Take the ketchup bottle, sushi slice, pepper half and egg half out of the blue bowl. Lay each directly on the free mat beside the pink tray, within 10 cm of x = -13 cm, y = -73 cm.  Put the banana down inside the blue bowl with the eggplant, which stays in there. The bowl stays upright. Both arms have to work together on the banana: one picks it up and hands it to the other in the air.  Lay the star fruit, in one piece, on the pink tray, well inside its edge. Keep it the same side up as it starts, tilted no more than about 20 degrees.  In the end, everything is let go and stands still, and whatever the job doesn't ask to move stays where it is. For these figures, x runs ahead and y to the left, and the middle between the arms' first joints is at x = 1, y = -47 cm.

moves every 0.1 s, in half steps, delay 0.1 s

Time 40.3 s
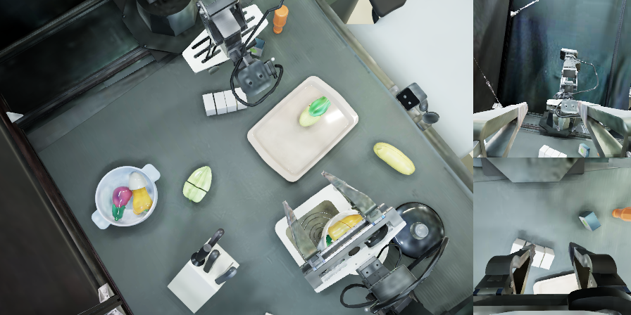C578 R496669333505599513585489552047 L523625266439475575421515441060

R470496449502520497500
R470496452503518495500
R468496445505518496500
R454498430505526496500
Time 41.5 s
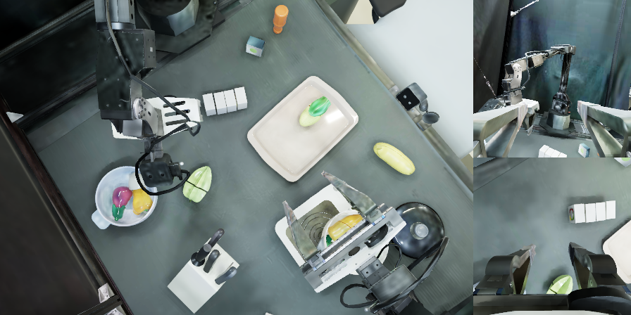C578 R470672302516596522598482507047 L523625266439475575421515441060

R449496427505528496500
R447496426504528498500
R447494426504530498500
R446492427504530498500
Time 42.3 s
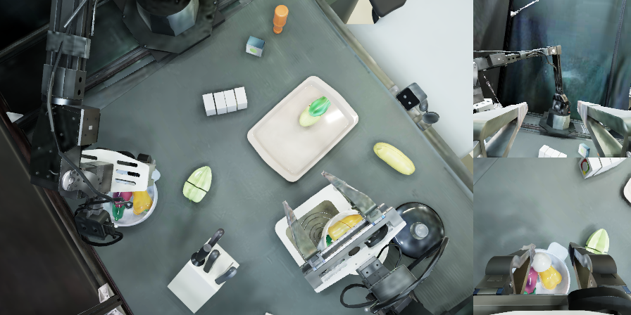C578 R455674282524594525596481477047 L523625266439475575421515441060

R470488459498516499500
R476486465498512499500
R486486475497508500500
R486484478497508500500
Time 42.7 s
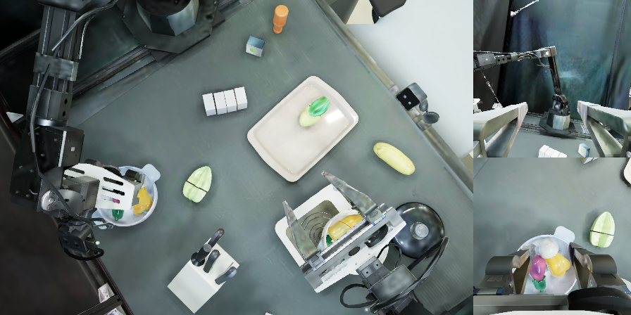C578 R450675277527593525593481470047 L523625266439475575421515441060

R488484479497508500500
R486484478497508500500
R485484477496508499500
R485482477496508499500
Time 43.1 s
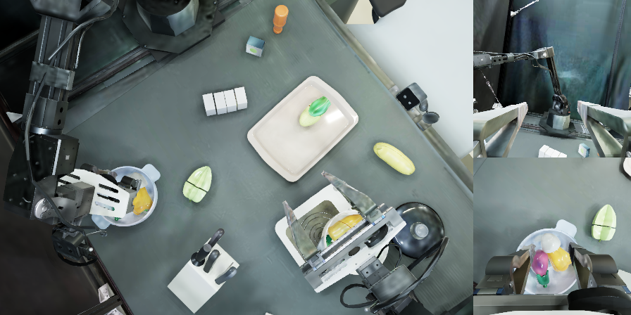C578 R449675275527593525592482466047 L523625266439475575421515441060

R485484480497508498500
R490482483496506499500
R494482488496504499500
R497482490
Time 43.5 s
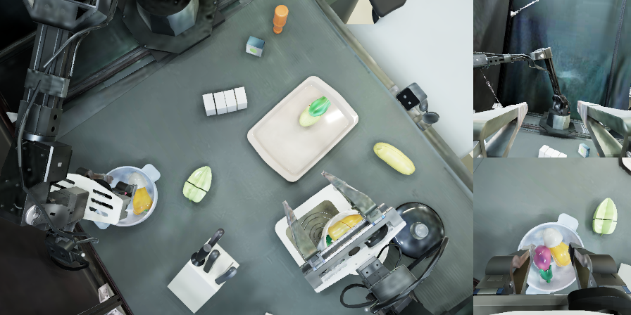C578 R447675273528593525591482464047 L523625266439475575421515441060

R497482490
R497482490494502501500
R497482490494502501500
R497484493
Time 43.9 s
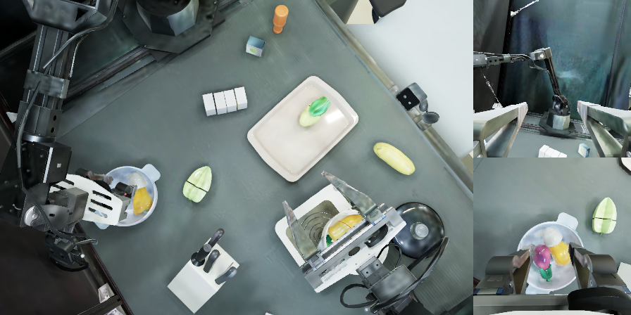C578 R447675272529593525591481464047 L523625266439475575421515441060

R498486496
R500488497
R500488497
R498490499
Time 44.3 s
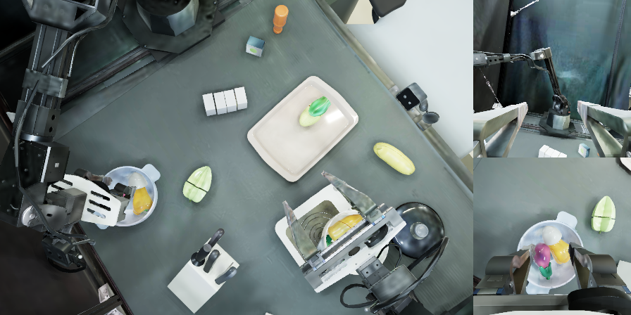C578 R447674272529593524591481463047 L523625266439475575421515441060

R500494500
hold
hold
hold
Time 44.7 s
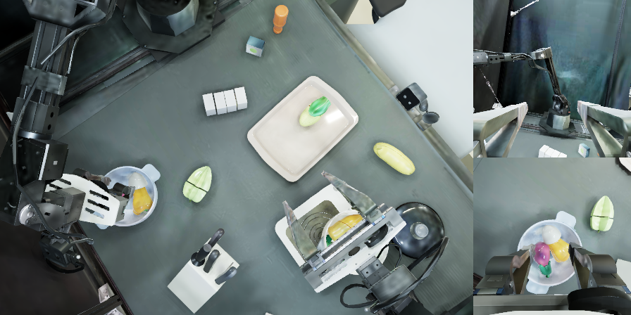C578 R447673272529593523591481463047 L523625266439475575421515441060

hold
R507520505
R515538510
R520556514
R523562516
R524554515
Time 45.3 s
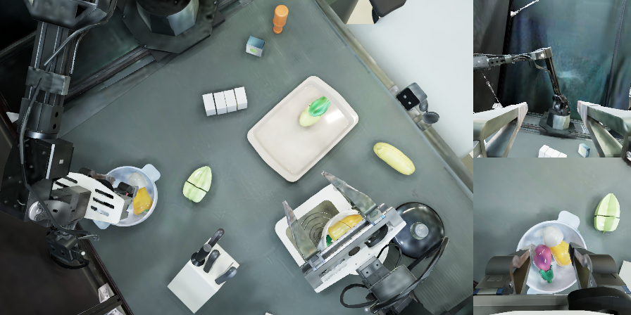C578 R447679273529593521590481462047 L523625266439475575421515441060

R524548515
R521538512
R517532510
R513526509
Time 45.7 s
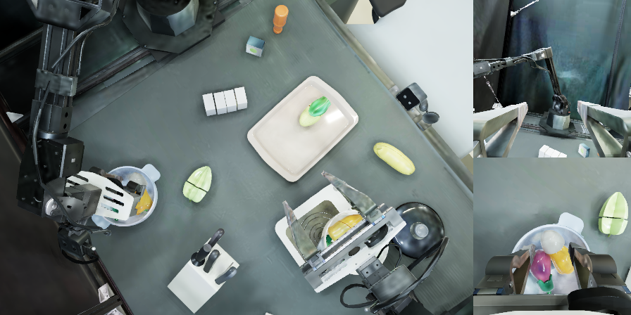C578 R449684274528594520590481462047 L523625266439475575421515441060

R513522509504496498500
R513518509504496498500
R513518509506496499500
R511516508506496499500
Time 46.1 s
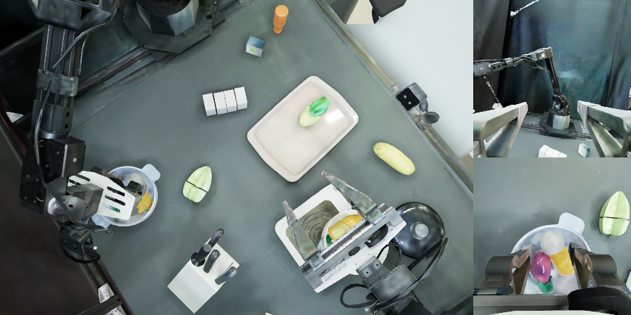C578 R449685274528594520590481462047 L523625266439475575421515441060

R511516508506496499500
R509516509504496498470
R505514506504498498470
R502510504503500500481
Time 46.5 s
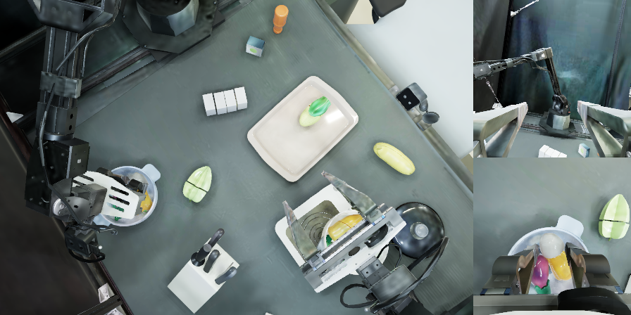C578 R451686275529593521591481463036 L523625266439475575421515441060

R500506503503500500481
R500504503502500501481
R500496497
R499488494498500499490
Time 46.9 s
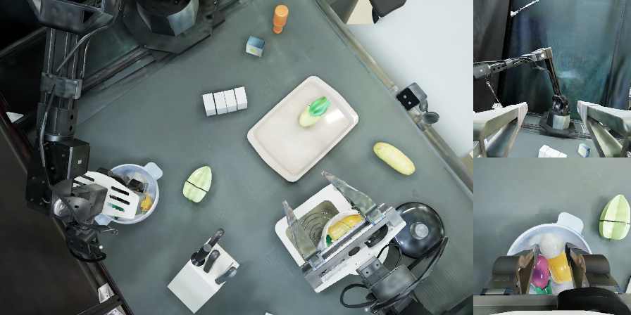C578 R451686275529593522591481463036 L523625266439475575421515441060

R499472492
R498456489
R497440488
R495422487496502502490
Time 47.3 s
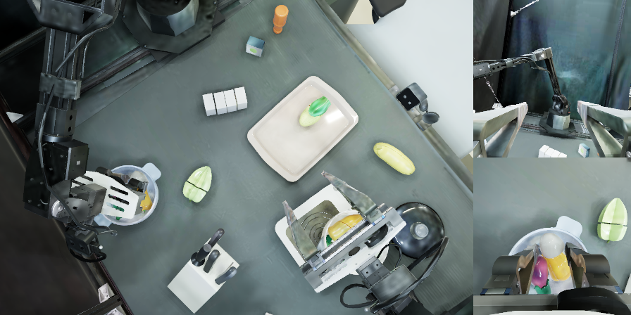C578 R451684275529592524591481463036 L523625266439475575421515441060

R493418485495502504490
R494418488493502503490
R495440489493502503490
R495456489492502501490
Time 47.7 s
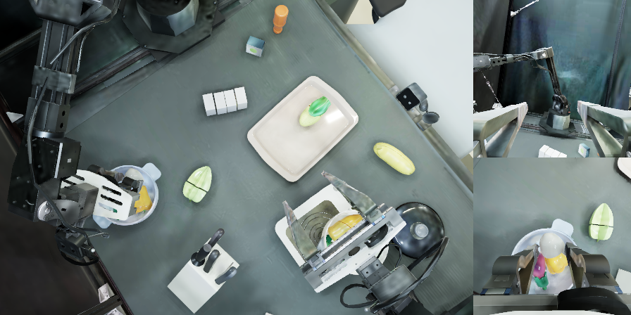C578 R451675275530592526591481463036 L523625266439475575421515441060

R495468489492502501490
R495470489492502501490
R495470489490502503490
R495470489490502503490
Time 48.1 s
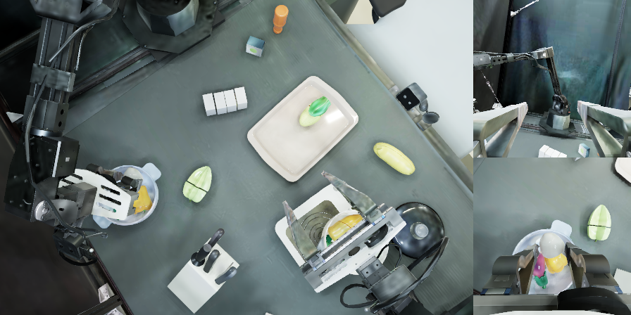C578 R451674275529592526591481463036 L523625266439475575421515441060

R496478492493502503490
R496488495
R497494498
hold
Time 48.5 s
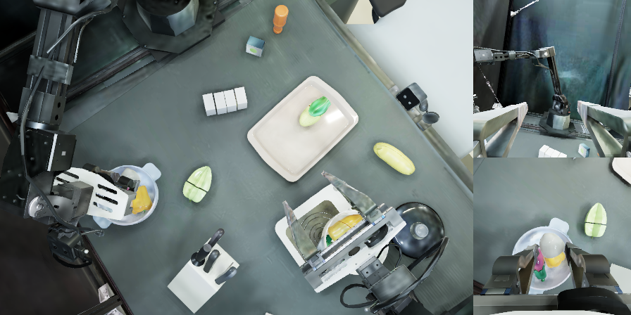C578 R451671274529593523591481463036 L523625266439475575421515441060

hold
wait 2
R522502521502494501490
R541502542506490502490
R545506544506490502490
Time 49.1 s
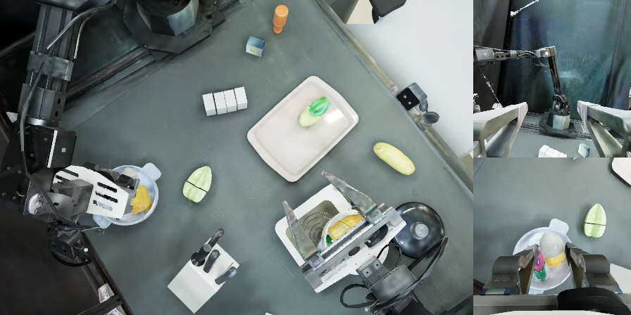C578 R451670275528593523591482463036 L523625266439475575421515441060

R553510550508488503490
R557512558508486503490
R561510566509486504490
R545510547508488503490
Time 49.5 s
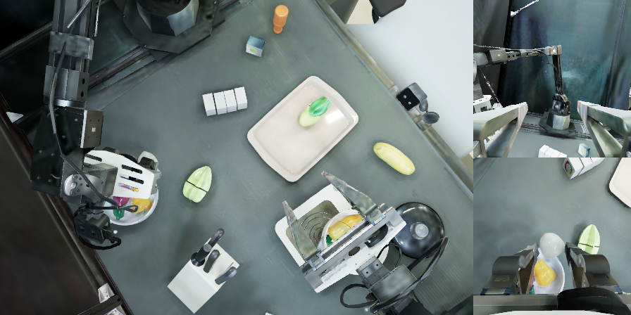C578 R460670283525593527594484469036 L523625266439475575421515441060

R546512550508488503490
R550514558510488503490
R561512566510486503490
R546512550508488503490
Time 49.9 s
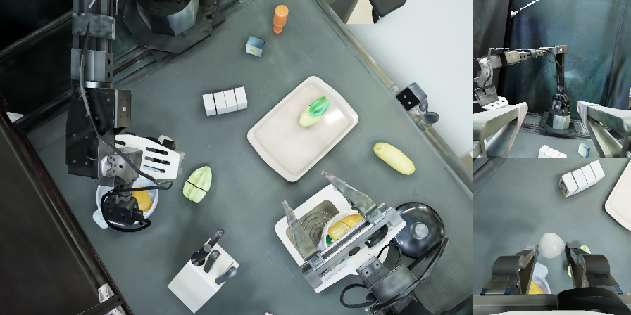C578 R468670291521593531596486475036 L523625266439475575421515441060

R543512550508488503490
R547514558509488504490
R560514567512486504490
R544514551510488503490
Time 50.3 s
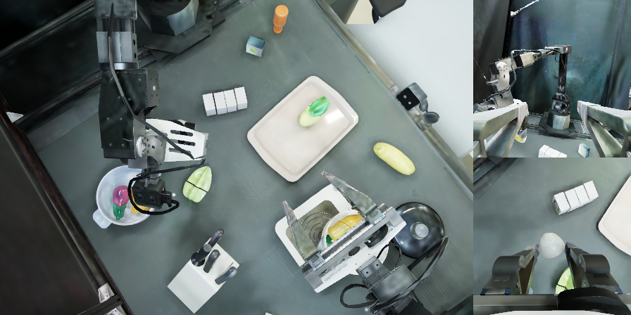C578 R477670299517592534598489481036 L523625266439475575421515441060

R543514553509488504490
R547516561509488504490
R559514569512486504490
R542514552510488503490
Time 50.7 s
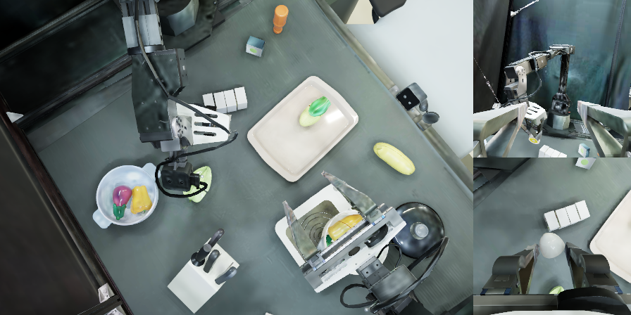C578 R485671307513592538599491487036 L523625266439475575421515441060

R542514552510488503490
R546514560511488505490
R558514571511486505490
R542514555509488504490
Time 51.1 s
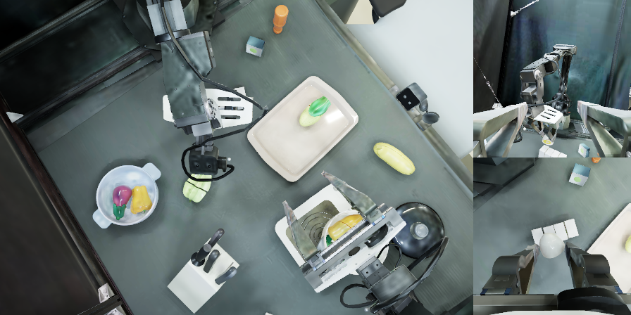C578 R493671315509591541600493493036 L523625266439475575421515441060

R538514554511488505490
R544516559511488505490
R555516571513486507490
R539514555511488505490
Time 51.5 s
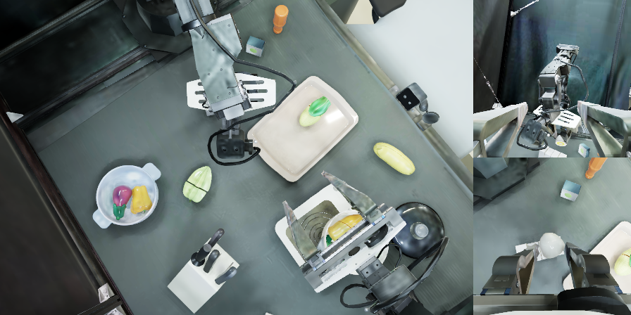C578 R502672323505590544600495500036 L523625266439475575421515441060

R538516554511488505490
R541520559511488505490
R550524570513486507490
R535524554511490505490
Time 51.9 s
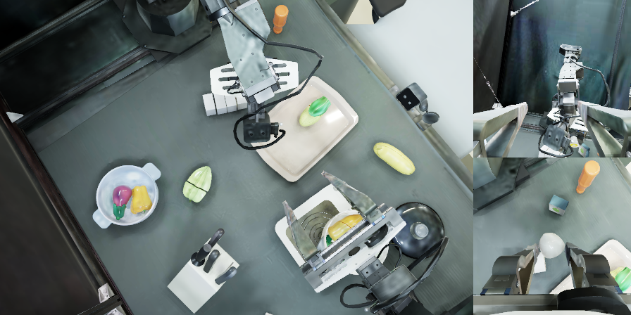C578 R510672331501589546600496506036 L523625266439475575421515441060

R520542541511494505490
R511556533510496507490
R510560531510496507490
R508554533510496507490
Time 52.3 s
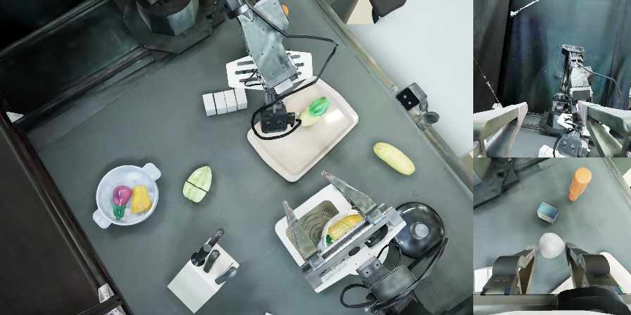C578 R516676336499588547599496510036 L523625266439475575421515441060

R503546530510498507490
R498542523509498509490
R493540520507498507490
R492538519507498507490
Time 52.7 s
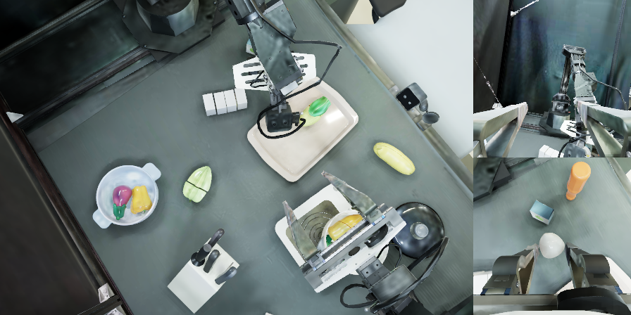C578 R518681338499588548599496511036 L523625266439475575421515441060

R490536517508498506490
R489536519508498506490
R490536517508498506490
R490530517508498506490
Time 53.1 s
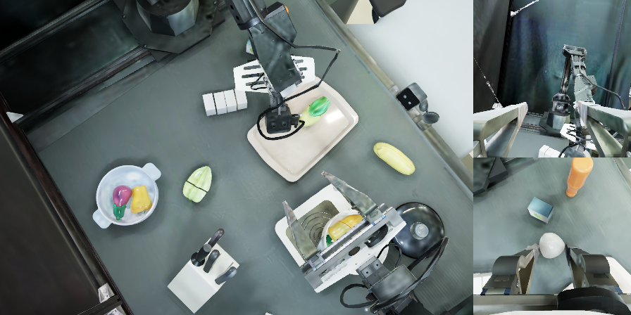C578 R518684338499588547599496510036 L523625266439475575421515441060

R490524517508496506490
R489520519508496506490
R489520519508496506490
R489520519508496506490
R489520519508496506490
